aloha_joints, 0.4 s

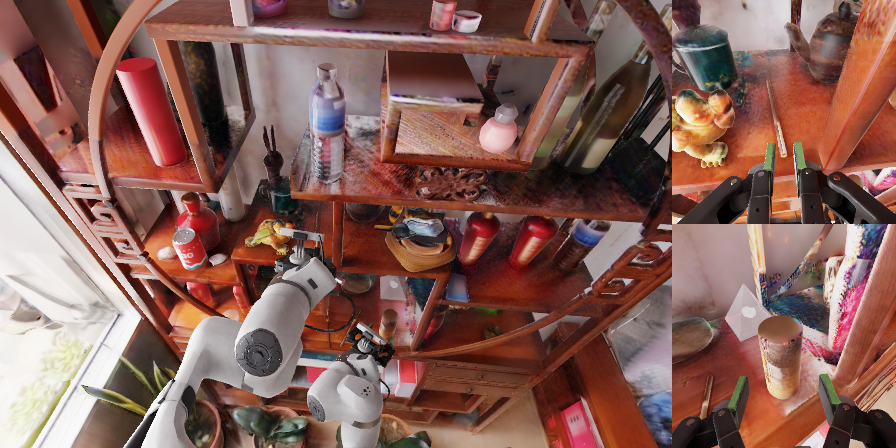R joints -49 -78 113 -140 7 158 104, 454 -52 88, 79 -51 -35, -54 -84 1, 73. L joints -1 -56 -23 -164 -8 174 -12, 437 150 482, 89 -9 -44, -9 -100 2, 22. Camera -57 65 1099, 69 5 -72, 8 -100 2
[-0.009, -0.971, -0.407, -2.870, -0.145, 3.030, -0.206, 0.25, -0.850, -1.368, 1.978, -2.450, 0.116, 2.760, 1.824, 0.81]

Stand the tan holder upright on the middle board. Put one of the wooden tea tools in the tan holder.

[-0.009, -0.971, -0.407, -2.870, -0.145, 3.030, -0.206, 0.25, -0.860, -1.394, 1.985, -2.427, 0.129, 2.744, 1.831, 0.81]
